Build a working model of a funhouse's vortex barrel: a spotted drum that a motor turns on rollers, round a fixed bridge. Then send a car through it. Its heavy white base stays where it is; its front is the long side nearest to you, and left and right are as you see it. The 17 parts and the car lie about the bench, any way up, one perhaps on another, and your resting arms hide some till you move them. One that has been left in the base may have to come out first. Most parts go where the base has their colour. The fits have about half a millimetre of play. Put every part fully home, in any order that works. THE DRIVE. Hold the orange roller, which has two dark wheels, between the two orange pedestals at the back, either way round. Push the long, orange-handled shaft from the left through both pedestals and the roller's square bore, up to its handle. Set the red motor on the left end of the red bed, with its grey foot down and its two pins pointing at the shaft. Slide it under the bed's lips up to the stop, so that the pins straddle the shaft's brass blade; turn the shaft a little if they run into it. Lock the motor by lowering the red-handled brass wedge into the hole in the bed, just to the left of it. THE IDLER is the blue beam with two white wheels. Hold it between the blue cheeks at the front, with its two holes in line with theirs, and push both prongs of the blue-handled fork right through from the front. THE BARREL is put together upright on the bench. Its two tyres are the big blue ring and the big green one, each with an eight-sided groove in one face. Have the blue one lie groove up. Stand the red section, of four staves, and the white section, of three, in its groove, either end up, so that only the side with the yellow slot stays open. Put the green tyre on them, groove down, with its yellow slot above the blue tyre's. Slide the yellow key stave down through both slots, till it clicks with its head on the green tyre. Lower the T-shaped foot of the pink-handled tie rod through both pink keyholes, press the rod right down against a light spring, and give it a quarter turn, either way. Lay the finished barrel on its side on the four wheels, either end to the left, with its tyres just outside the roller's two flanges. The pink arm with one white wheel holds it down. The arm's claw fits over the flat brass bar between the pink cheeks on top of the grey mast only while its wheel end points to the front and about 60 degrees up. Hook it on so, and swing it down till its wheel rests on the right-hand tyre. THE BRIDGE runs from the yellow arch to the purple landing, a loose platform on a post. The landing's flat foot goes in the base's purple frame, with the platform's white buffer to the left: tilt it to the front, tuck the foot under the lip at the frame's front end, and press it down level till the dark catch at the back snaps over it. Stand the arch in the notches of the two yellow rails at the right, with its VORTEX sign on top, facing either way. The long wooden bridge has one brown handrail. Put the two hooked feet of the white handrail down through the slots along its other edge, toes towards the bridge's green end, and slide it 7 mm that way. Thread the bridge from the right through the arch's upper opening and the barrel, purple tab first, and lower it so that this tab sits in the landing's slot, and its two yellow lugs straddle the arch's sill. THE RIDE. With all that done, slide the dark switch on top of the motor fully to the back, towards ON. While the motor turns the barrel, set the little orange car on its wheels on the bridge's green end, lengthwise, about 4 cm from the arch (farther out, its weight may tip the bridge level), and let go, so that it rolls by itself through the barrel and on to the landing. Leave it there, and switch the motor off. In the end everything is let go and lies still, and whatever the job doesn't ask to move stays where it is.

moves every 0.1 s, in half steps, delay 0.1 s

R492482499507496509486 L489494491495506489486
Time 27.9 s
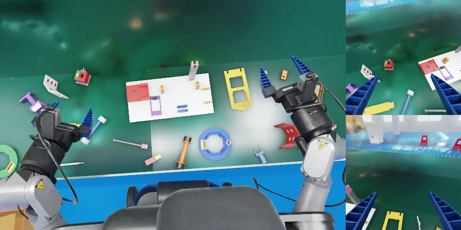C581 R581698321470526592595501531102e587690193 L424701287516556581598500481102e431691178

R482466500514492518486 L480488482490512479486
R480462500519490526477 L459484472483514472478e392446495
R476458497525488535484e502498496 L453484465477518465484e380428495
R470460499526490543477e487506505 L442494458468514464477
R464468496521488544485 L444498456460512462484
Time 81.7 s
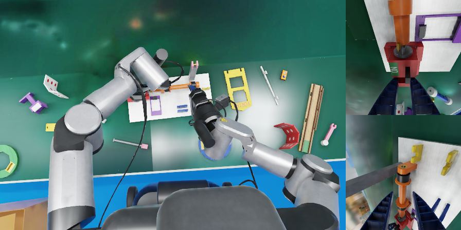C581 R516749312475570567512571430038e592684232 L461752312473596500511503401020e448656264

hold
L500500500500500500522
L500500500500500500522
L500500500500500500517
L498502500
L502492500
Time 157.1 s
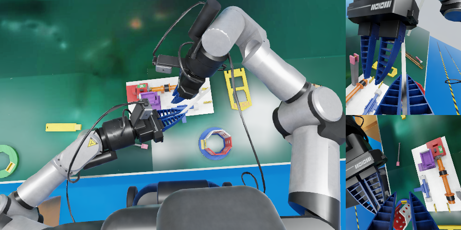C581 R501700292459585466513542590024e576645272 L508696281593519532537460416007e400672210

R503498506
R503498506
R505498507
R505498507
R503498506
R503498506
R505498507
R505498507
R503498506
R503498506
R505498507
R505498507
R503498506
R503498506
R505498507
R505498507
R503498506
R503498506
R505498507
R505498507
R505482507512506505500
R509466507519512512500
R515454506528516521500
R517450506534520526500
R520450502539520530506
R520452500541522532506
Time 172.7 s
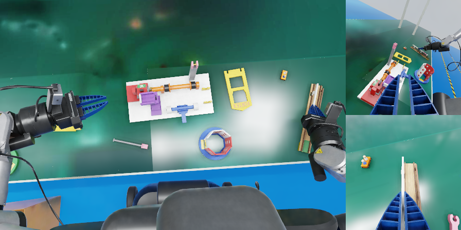C581 R637754297520564574597499475005e629644221 L449697291593519532537460416016e393663207

hold
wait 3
R500502502
R500506502
R498510502
R498512500
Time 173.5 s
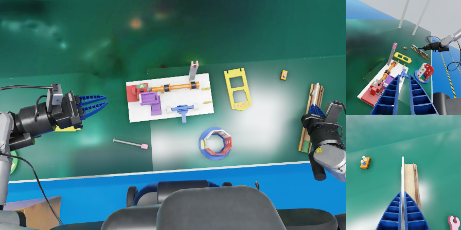C581 R638754297520564574597499475005e629645222 L449697291593519532537460416016e393663207

R500512500502500500496
R502512500
R504512496
R507510495
R505510494
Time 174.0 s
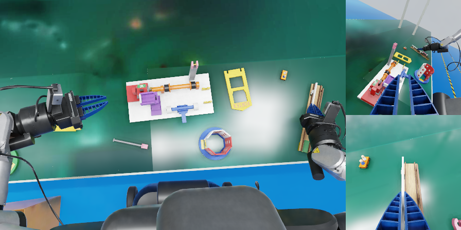C581 R638757298520563575597499475005e628648222 L449697291593519532537460416016e393663207

R503512494
R500512496
R500512496
R499512494
R500500500
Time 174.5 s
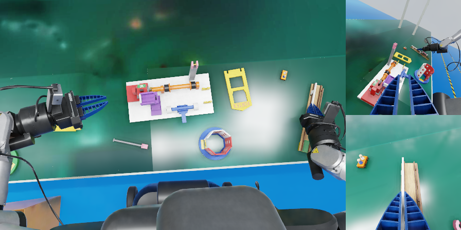C581 R639758299520563575597499475005e627649222 L449697291593519532537460416016e393663207

R500500500500500500496
hold
R502502496
R501502494
R501502494
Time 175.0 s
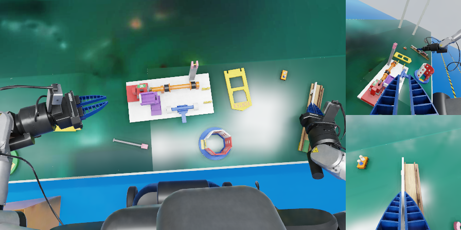C581 R639758299520563575597499475005e627649222 L449697291593519532537460416016e393663207

R500502496
hold
R501502494
R501500492
R501500490
R501500488498502502496
R503502488
R505502488
R505506490
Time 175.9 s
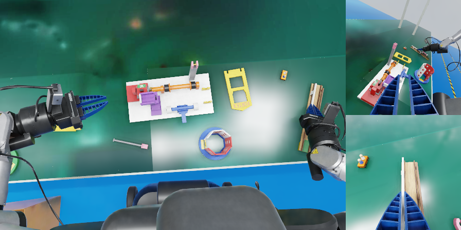C581 R638758297520563575597500474005e627649221 L449697291593519532537460416016e393663207

R505506494
R502506496
R500508496
R498510496
R500508496
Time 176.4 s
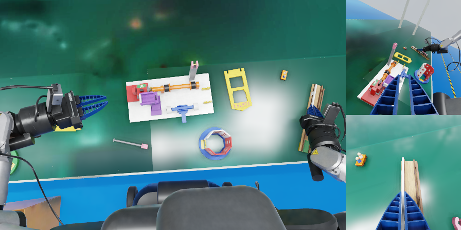C581 R639759297520563575597500474005e627650221 L449697291593519532537460416016e393663207

R500506496
R500504496
R500502496
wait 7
R498500496
R499500494
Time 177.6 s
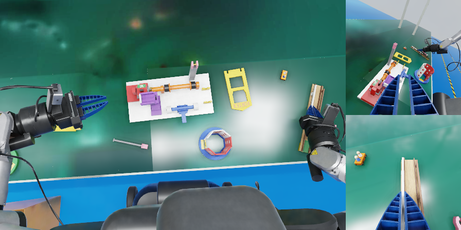C581 R639760297520563575597500474005e627650221 L449697291593519532537460416016e393663207

R497500490
R497500488
R499500488
R501500490
R503500492
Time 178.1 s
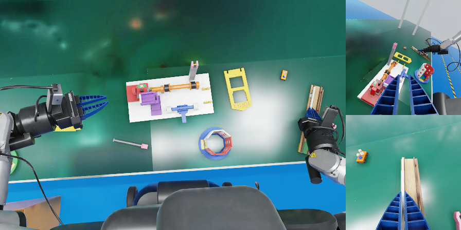C581 R638760295520563575597500474005e627650220 L449697291593519532537460416016e393663207

R502500496
R502500496
R502500496
R504500498
R504500498
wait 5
R502500498500500500508
R500498496
R501498494
R498498496
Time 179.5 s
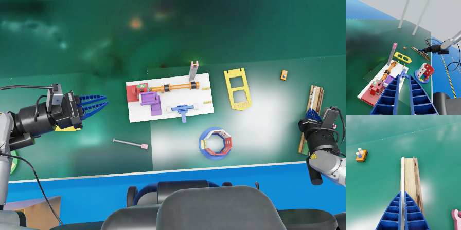C581 R638760294520563575597500474005e627650220 L449697291593519532537460416016e393663207

R498498496
R496498496
hold
hold
hold
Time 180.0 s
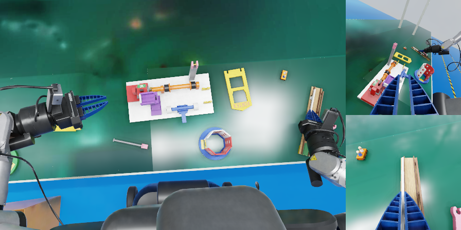C581 R638760293520563575597500474005e627650219 L449697291593519532537460416016e393663207

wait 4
R500498502500500498522
R500498502500500498522
R500500502500500500513
hold
R498494496
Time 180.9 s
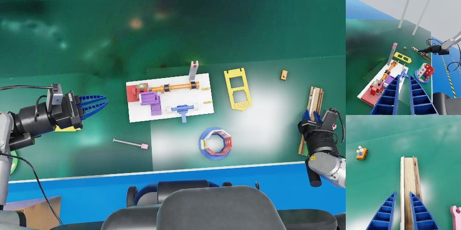C581 R638760292520563575597499474026e628649219 L449697291593519532537460416016e393663207

R497490488
R495480473
R492474463
R492474463
R491476467
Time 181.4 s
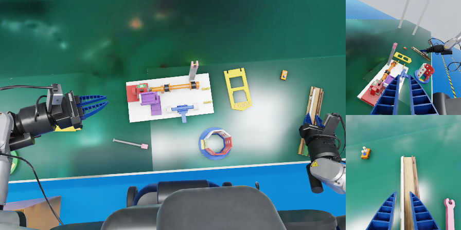C581 R636755286520563575597499474026e629645217 L449697291593519532537460416016e393663207

R496486481
R499496494
hold
hold
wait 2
L479510490500494504518
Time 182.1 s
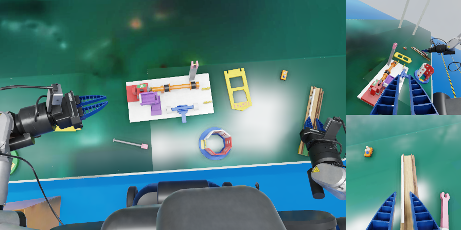C581 R635753284520563575597499474026e630642216 L449697291593519532537460416016e393662206

L456520481497486508518
L433534469493478511528
L420540461490472515519
L407546452488468517528
L399548449488466517520
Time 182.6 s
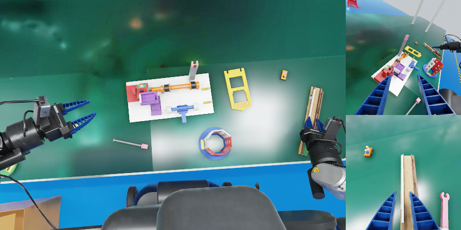C581 R635753284520563575597499474026e630642216 L432705283581531549558461429060e391657192

L395552447488466517510
L397550447488466519500
L397548449488466519500e517488433
L397548447488466517500e522496440
L395548449490464517500
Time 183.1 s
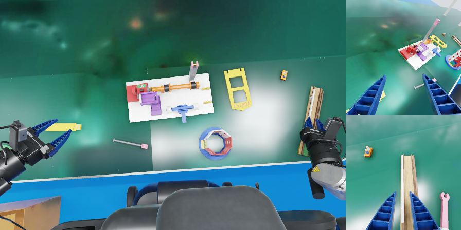C581 R635753284520563575597499474026e630642216 L405718271556548567583467454070e393651176

L395550449490464519500
L397550447490464519500
L397550447490466517500
L395550447488466517500
L395548449488464519500
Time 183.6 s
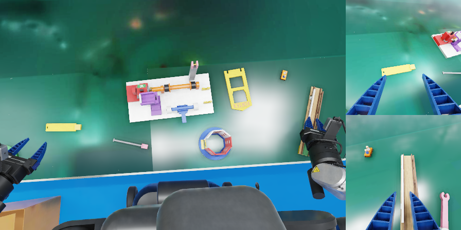C581 R635753284520563575597499474026e630642216 L378731258524562575597479486070e397650166

L397546447490466519500e518518482
L399548447490466517500e517524488
L404544454492466515500
L414540459492470515500
L431536465493476511500
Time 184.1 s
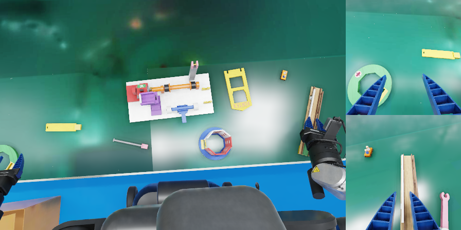C581 R635753284520563575597499474026e630642216 L351742246490569571598496518070e400653164

L447528472493482509500
L473516485496490504500
L494506495
hold
hold
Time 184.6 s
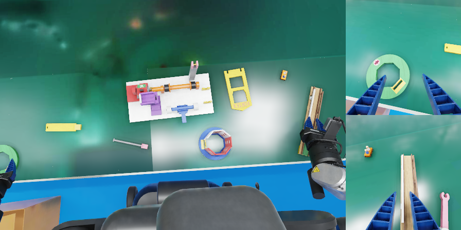C581 R635753284520563575597499474026e630642216 L344745242482571568597500526070e400657166

hold
L502522498500500500493
L502544498502500500493
L502558502502500500489
L499560510500500500492
L498556518500500498495
L498552520
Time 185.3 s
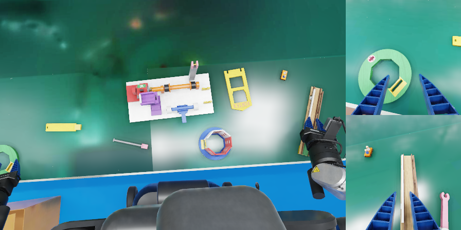C581 R635753284520563575597499474026e630642216 L344759243482571568597501525056e402666173

L498536520
L500524520
L498516516
L501512510
L502506504502500500484
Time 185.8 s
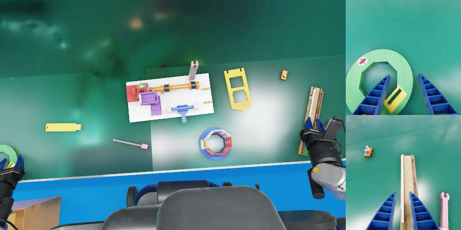C581 R635753284520563575597499474026e630642216 L342764247482571568597500525056e403673181

L504504500500500500484
L502502500500498500460
L500502500500500500460
L500502496500500500472
L500502498500500500472
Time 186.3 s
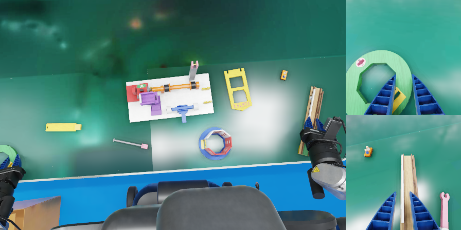C581 R635753284520563575597499474026e630642216 L343765248482570569597500525029e403673182

L502502498500500500472
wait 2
L500502496
L500502496
L504490498
L508476499500502500490
L528466497498512500490
L549462497498520500490
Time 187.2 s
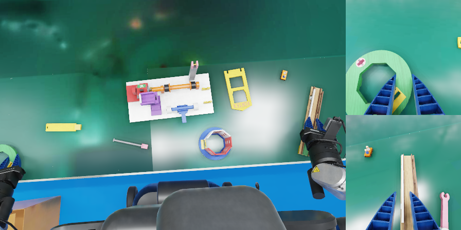C581 R635753284520563575597499474026e630642216 L346760248484570570597499523029e403670177

L583466499500532502490
L605472497500540502490
L621476499500544500490
L627478499500548500490
L629478499500550500490
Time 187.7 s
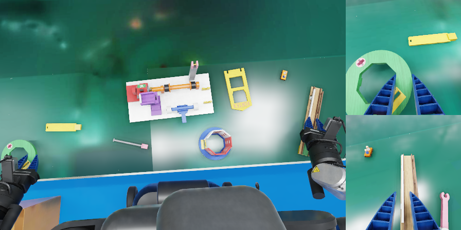C581 R635753284520563575597499474026e630642216 L373753249510570571599500486029e403662166

L631480500498548500490
L633480500498548500490e506488483
L633480500500550500490e505494488
L628478503502548500490
L631480502500550500490
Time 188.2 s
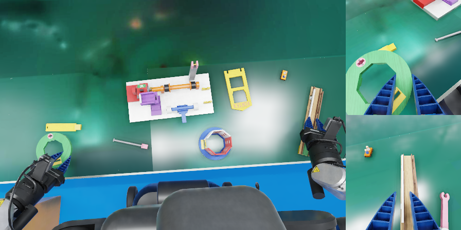C581 R635753284520563575597499474026e630642216 L407748250539570560583501445029e403658163

L633480500500550498490
L633480502500550498490
L635478502500550500490
L635478502502550500490e481512542
L632478504502550500490e487528551
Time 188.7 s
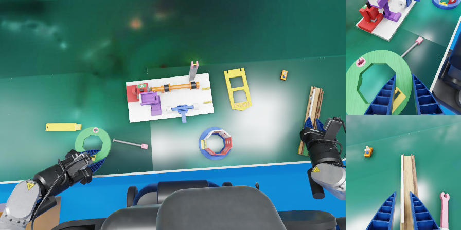C581 R635753284520563575597499474026e630642216 L442743249561571536550500414029e397657172

L632476508502550498490
L632474506502550498490
L632476504502550500490
L634476506504552500490
L636474508504552498490
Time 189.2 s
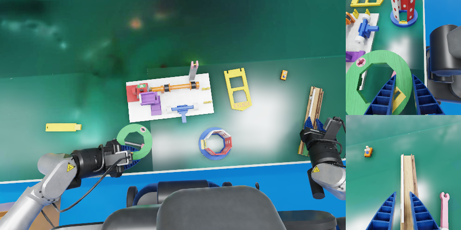C581 R635753284520563575597499474026e630642216 L472739249570571508513499401029e396665189

L634474508502550498490e556576615
L634474508502550498490e574570622
L634474508504550496490
L632476508504550498490
L630478506502550500490
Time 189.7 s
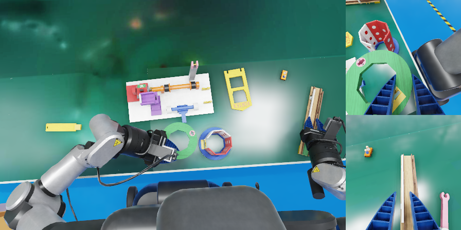C581 R635753284520563575597499474026e630642216 L506733250568570477468500405029e413681219

L628480505502548500490e619488633
L606490503502540498490e603474607
L582502505502532500490
L550514503500518502490
L530516499500510500490
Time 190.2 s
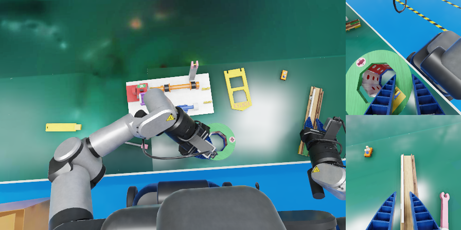C581 R635753284520563575597499474026e630642216 L534732251555570455436501423029e439680246

L508514499e508484519
L504502498e496484516
L498500504
L500500500
hold
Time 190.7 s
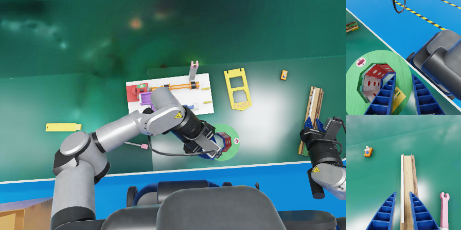C581 R635753284520563575597499474026e630642216 L535733251554570454434501425029e442678249

hold
L498504500
L498508502
L498510502
L500510500e495486512
L500506498e494482515
L496508502
L498508502
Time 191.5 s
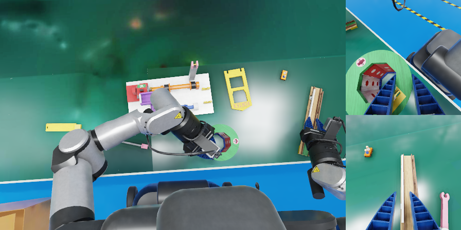C581 R635753284520563575597499474026e630642216 L534736251554570454434501424029e441676250

L500508500
L502510500
L502510498
L502510498e501492506
L502510498e501492508
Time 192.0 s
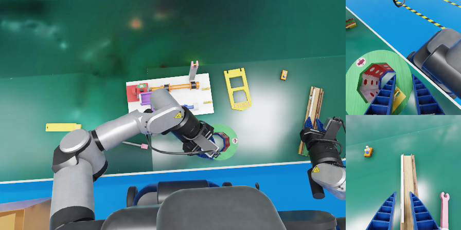C581 R635753284520563575597499474026e630642216 L535738251555570454435501424029e442676250

L498508502
L498506502
L498504500
L500500500
hold
hold
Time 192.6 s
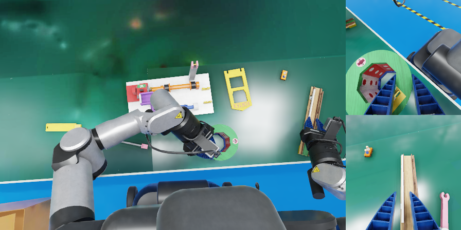C581 R635753284520563575597499474026e630642216 L535738251555570454435501424029e442675251

hold
L500502500500500500522
L500500500500500500522
L500500500500500500518
hold
L496494504
